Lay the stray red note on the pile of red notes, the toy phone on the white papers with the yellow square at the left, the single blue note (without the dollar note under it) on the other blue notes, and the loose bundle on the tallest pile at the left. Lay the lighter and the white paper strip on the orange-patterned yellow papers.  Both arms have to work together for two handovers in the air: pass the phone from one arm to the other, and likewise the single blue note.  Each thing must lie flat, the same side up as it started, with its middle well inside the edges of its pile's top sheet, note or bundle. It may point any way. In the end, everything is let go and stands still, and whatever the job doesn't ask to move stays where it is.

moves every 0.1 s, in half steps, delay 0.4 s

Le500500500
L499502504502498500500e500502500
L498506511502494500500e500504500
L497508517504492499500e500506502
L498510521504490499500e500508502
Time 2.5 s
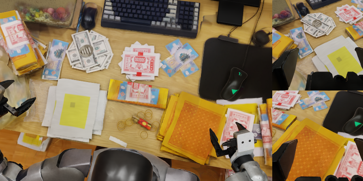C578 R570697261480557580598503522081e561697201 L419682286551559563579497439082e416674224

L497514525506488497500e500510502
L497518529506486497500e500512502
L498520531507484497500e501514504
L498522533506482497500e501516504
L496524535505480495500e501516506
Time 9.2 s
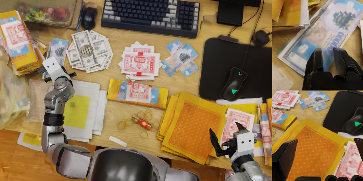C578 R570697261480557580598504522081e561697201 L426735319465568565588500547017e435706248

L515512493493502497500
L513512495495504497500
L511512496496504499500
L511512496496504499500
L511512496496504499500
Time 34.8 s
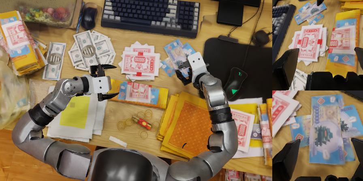C578 R547726319469572562590501544073e566686249 L486705300576559526507532406081e422685254

R502496502
hold
hold
hold
hold
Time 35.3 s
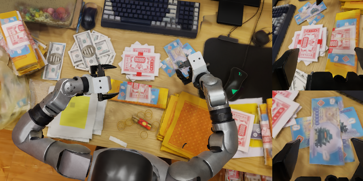C578 R547725319469572562590501544073e566686249 L486705300576559526507532406081e422685254

hold
L502508502494502501500e505504505
L511528502484506501500e513516518
L522556498470514502500e529528533
L532582486459522508500e541534543
L536590475456530514500e548530550
L533584467459532518500e547522546
L521562472470524516500e536514532
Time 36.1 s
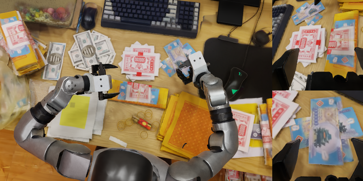C578 R548725319469572562590501543073e566686249 L487707300577560520504527404081e424686256

L509534484486514511500e519506517
L505512493495506505500
L504500497
L506498497
L506498499
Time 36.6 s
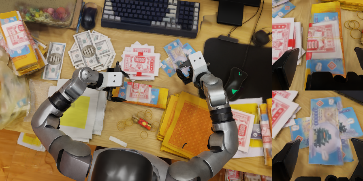C578 R548725319469572562590501543073e566686249 L494722296573567489486499401081e432692264

L506498499
L504498499
hold
hold
L510518498
L518538497
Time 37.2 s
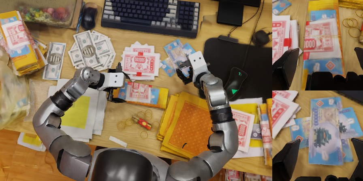C578 R548725319469572562590501543073e566686249 L494723295572568487484497401081e433692265

L520554498
L516562499
L512552500
L506544499
L500526498
L498514498
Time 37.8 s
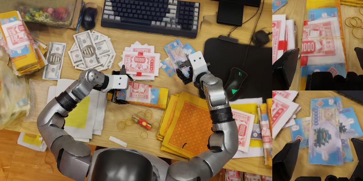C578 R548725319469572562590501543073e566686249 L497729294573567486483498401081e436695265

L500506498500500500471
L500506498500500500472
L500504498500500500483
L500504498500500500487
L499504496500498500487
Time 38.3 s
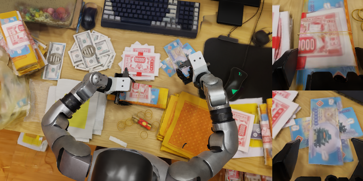C578 R548725319469572562590501543073e566686249 L498735294572568486483498401075e438698264

L500504498500498500487
L500488498
L498474498
L498454498
L502436502
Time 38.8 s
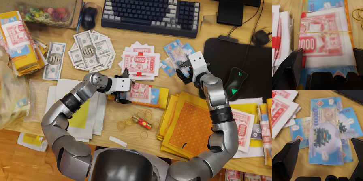C578 R548725319469572562590501543073e566686249 L499735294572568487483499401066e438698264

L505426503
L502426502
L502448502
L502472502
L502486502
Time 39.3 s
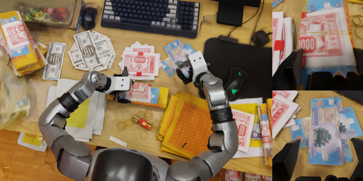C578 R548725319469572562590501543073e566686249 L498729294571569487484498401066e436695265

L501488504
L501488504
L501490504
L501492504
L500494502
